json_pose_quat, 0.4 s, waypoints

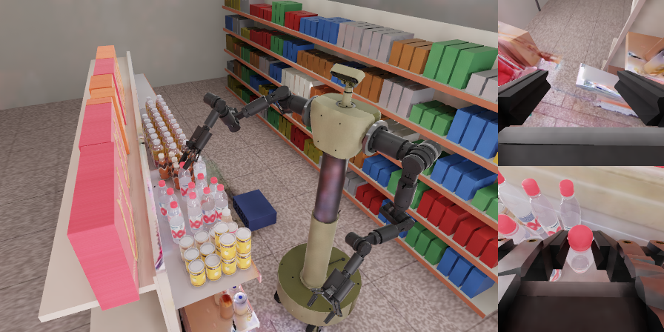R 727 -392 242, 70 3 -71, 5 -100 1, 29. L 591 398 -146, 73 -2 -68, 1 -100 3, 78. Base. Camera 1262 793 1096, -51 -65 -56, -78 62 0
{"right": {"position": [0.727, -0.392, 0.242], "rotation": [0.004, -0.926, -0.023, -0.377], "gripper": 0.029}, "left": {"position": [0.591, 0.398, -0.146], "rotation": [0.014, 0.916, 0.012, 0.401], "gripper": 0.078}, "base": [0.000, 0.000, 0.000]}

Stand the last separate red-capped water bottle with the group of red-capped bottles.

{"right": {"position": [0.761, -0.358, 0.242], "rotation": [0.005, -0.926, -0.022, -0.378], "gripper": 0.012}}
